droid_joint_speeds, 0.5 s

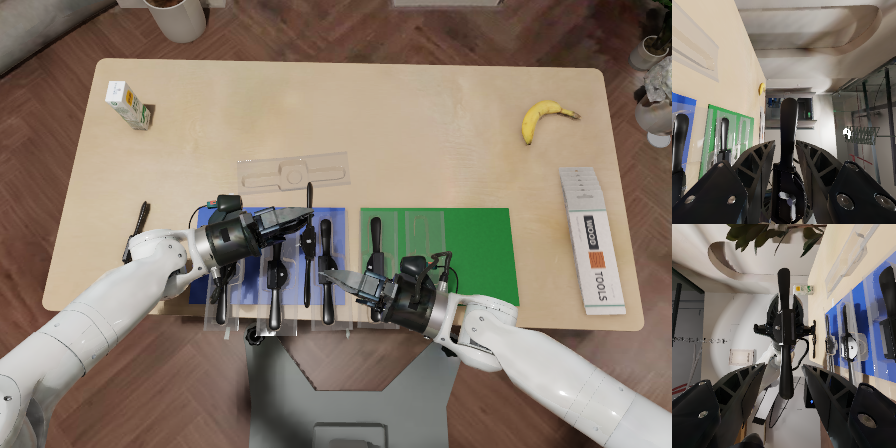R joints -37 -42 -2 -93 141 18 28, 404 54 175, 28 96 1, 0 0 -100, 43. L joints 25 -38 14 -70 -144 35 -46, 509 108 173, 40 -92 0, 0 -1 100, 24. Camera 293 32 854, 29 3 -96, 7 -100 -1

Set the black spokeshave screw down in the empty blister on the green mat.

[-0.02, -0.15, 0.01, 0.09, -0.03, -0.10, 0.02, 0.47, 0.00, 0.00, 0.00, 0.00, 0.00, 0.00, 0.00, 1.00]
